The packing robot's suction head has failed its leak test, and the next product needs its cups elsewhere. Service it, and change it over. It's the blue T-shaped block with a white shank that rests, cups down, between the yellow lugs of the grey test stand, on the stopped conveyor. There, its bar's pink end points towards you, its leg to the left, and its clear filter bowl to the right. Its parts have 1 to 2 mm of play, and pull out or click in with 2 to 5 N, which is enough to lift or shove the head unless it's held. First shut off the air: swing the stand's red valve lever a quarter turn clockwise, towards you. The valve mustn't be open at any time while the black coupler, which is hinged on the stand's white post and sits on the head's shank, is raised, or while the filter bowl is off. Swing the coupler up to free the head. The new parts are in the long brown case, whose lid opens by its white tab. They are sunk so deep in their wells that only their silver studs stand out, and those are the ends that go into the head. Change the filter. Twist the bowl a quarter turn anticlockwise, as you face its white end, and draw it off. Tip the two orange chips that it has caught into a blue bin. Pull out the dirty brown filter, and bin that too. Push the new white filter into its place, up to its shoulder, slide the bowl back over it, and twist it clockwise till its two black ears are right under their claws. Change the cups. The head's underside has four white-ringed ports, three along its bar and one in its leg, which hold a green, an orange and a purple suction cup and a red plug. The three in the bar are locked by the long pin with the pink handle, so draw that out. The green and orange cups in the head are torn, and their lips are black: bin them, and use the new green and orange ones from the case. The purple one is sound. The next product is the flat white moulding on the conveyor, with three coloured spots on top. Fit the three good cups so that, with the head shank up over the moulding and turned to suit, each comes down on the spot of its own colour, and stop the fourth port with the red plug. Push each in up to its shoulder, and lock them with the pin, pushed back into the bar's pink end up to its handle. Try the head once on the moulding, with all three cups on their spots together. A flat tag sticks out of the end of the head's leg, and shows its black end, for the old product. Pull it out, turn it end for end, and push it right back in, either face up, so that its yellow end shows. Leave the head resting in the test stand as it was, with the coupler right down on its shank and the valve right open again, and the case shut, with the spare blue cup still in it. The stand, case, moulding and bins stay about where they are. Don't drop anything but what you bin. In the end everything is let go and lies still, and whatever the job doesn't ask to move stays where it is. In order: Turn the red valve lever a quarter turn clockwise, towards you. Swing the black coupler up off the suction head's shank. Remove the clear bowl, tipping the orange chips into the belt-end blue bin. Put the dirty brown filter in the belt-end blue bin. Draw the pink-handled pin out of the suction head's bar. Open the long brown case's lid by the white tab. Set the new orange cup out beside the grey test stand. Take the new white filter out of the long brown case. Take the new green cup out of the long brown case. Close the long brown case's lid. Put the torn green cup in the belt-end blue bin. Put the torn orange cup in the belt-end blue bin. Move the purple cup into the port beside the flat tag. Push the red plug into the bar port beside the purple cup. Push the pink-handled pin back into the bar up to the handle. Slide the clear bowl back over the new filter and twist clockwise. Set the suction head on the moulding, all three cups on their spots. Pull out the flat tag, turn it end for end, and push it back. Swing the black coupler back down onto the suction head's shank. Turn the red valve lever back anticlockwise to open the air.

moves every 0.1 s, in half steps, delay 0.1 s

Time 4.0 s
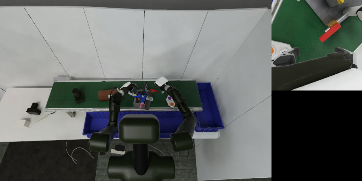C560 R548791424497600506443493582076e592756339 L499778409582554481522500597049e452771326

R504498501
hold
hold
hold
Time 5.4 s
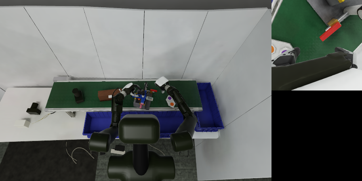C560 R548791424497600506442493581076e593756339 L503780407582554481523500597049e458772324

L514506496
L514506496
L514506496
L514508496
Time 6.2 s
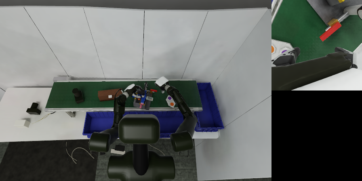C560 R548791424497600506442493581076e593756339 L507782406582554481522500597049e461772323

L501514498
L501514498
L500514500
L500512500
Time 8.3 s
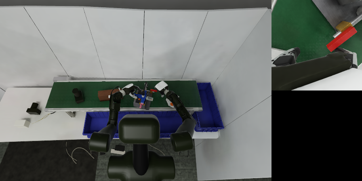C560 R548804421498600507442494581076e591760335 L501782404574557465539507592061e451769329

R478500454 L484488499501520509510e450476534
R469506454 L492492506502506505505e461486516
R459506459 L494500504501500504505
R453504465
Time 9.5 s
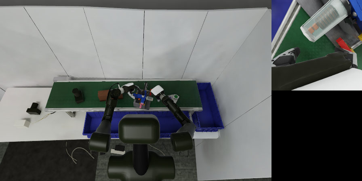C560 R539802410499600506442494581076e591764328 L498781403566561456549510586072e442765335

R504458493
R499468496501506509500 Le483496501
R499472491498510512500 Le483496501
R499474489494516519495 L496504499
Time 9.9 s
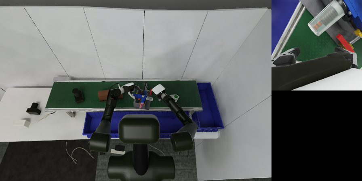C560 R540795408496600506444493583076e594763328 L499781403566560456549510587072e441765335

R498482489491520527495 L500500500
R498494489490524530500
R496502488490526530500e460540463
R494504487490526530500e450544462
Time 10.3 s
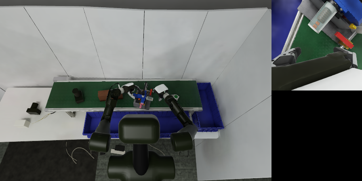C560 R542792407481598502458490590071e592765324 L498781403566561456549510587072e440764336

R491504489489526532500
R493504489489524532496
R495504490490524530500
R496504488490526530500e434536465
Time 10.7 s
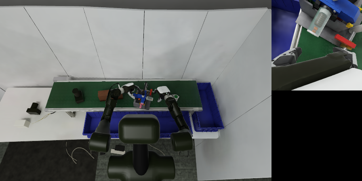C560 R541793405462593500475490596067e584772318 L498781403566561456549510587072e440764336

R493502489490526530500e421536465 Le489498501
R491502489489526532500 Le487498500
R495502490490524530500
R497502490490526530495e432520475
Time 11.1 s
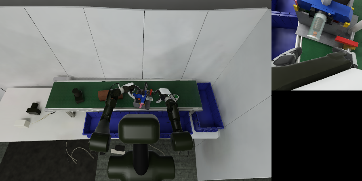C560 R540793403445584501493494600066e573777313 L498781403566561456549510587072e438764336

R498504489490526530495e422518475
R491502489489526532500
R495502490490526530500
R497502490490526530500
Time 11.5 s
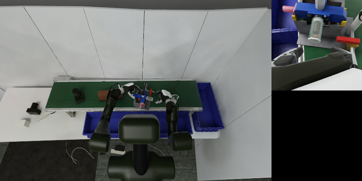C560 R540794402431572506511502599061e561780309 L498781403566561456549510587072e438764336

R495502490492524531500e422502486
R496502492495514520500e437500493
R497500497497506509500
hold
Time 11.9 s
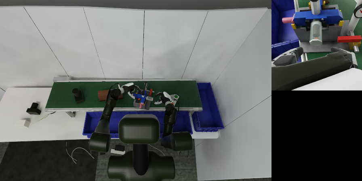C560 R539795400421561512522509597061e551780307 L498781403566561456549510587072e438764336

R504500501
hold
hold
L521508494
L544518490
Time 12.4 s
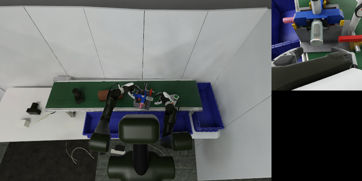C560 R539795400421560511522511597061e551780307 L498781403566561456549510587072e439764336

L558522486501502498500
L563526481
L538490488
L516452495
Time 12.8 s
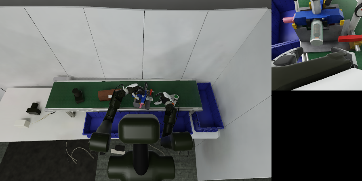C560 R539795400421560511522511597061e551780307 L508783402566561456549509587072e444765336

L506428513
L510416527506502500500
L515420543507502498500e523464550
L519428551e528458554
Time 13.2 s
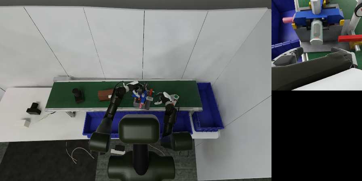C560 R539795400421560511522511597061e551780307 L508773404566561456548511587072e445762340

L524440559
L527450564
L522468541
L521478539
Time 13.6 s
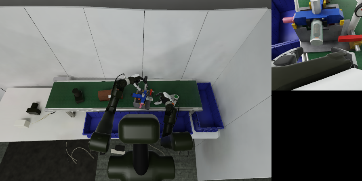C560 R539795400421560511522511597060e551780307 L511764415566561456548510587072e449753350

L522486548
L507498511501500498500
L488508466
L462520449502488494492
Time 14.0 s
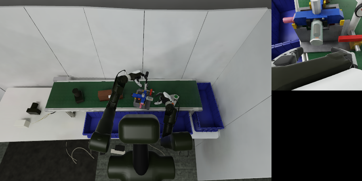C560 R539795400421560511522511597060e551780307 L513761420567561458549507587072e450750353

L443530449501478492492
L445534456501476492487
L457532464501478492488
L481538470501482492493e525552432
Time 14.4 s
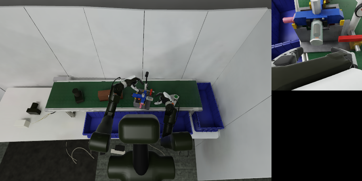C560 R539795400421560511522511597060e551780307 L504765412574559467538504593062e447761341

L498544474501484492500e543546434
L524546474499490491500
L533546477500494494500
L529540484501494496500
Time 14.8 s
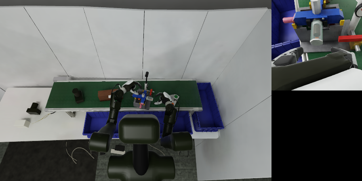C560 R539795400421560511522511597060e551780307 L504773408580555476527501596057e452769331

L519526487e542512476
L517524489498500499494e541508480
L518520491497498497494
L517520493
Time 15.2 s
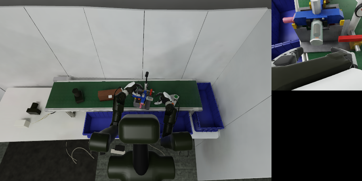C560 R539795400421560511522511597060e551780307 L507777407581555479525500597051e458771326

L513520494
L513518494500498500500
L513518494
L513520492
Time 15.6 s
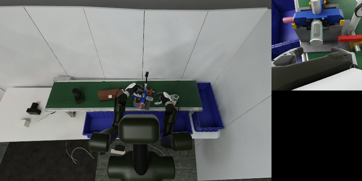C560 R539795400421560511522511597060e551780307 L509779407582554481523500597050e460772324

L511518493
L506512494
L506508496e513502494
L503506497e513502494
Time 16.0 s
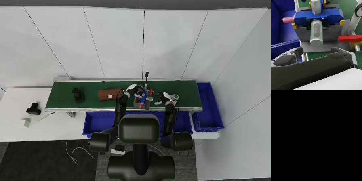C560 R539795400421560511522511597060e551780307 L511781406582554481523500597050e461772323

L504504495
L501504496
L501506496
L501504496
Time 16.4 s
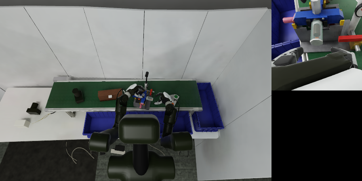C560 R539795400421560511522511597060e551780307 L511781406582554481523500597050e463772323

hold
hold
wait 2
R484500503 L500508500
R473498506 L500516500
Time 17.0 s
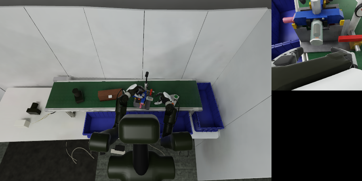C560 R539795400421561511522511597060e550780307 L511782405582554480524500597050e463772323

R468498508501502503500e449494506 L500518500
R475496506e451492507 L500512500
R475496504 L500506500
R480500504 L499504502
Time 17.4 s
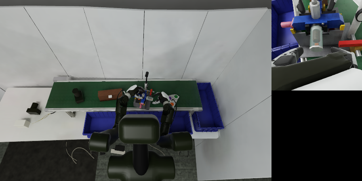C560 R535795401421560513523510597060e543779308 L511785405581555480524501597050e463772322

R482500504 L499506502
R482500504 L500506500
R482498504e471492505 L500506500
R480500504e469492504 L499506502
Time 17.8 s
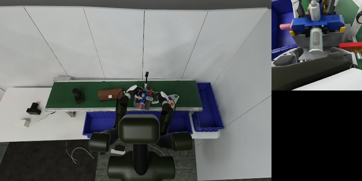C560 R533795401421560513524510597060e541779308 L511786405581555480524501597050e463772322

R482498504
R491500501
Le487502500
R497500501500500500460 L500500500499498497460e487502500
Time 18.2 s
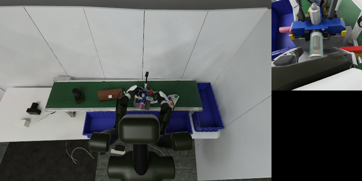C560 R530795402421560513524510597060e538778309 L512786405582554480524500597050e463773322

R497500501500500500460 L498502499500498500460
R498500499500500500474 L497502501500498500486
R498500499500498500479 L497500501500500500485
R498500499500498500479 L497500501500500500485
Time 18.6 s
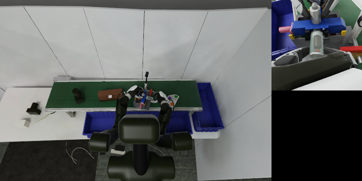C560 R530795402421560513524510597028e537778309 L512786405582554480524500597022e462773321

R498500499500500500479
hold
hold
hold
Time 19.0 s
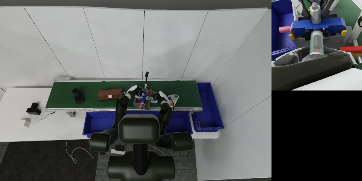C560 R530795402421560513524510597028e537778308 L512786405582554480524500597022e461773322

hold
R498500499514500496490
R498500499530500493490
R500500500537500491490
R501506496535500491490
R499504496534502493490e535514453
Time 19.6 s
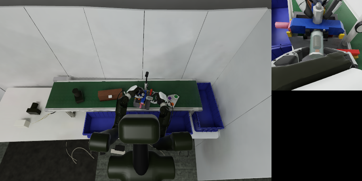C560 R530794402425561525523490597028e538779302 L512786405582554480524500597022e461773322

R499504496534502493490e545514456
R498504495535498491490
R499504496535498491490
R497504497535498491490
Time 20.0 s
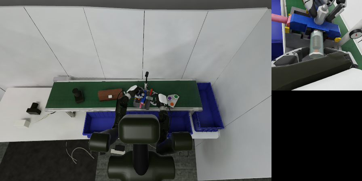C560 R530794402428557541523465591028e543781295 L512786405582554480524500597022e461773322

R497502497535498491490e554506489
R497502497535498491490e565506497
R497504497533496490490
R497502497533496490490
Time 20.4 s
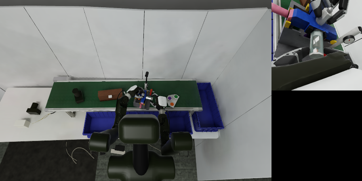C560 R530794402432549554521442579028e551782293 L512786405582554480524500597022e461773322

R498500499535498491490
R498500499537498491490e547498535
R496500501537498491490e552494547
R494500500522496493490
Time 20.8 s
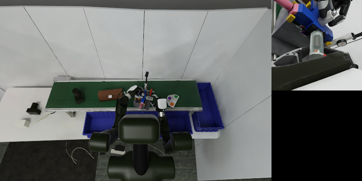C560 R531793401436539566517423562028e556782297 L512786405582554480524500597022e461773322

R495500502505496498490
hold
hold
hold
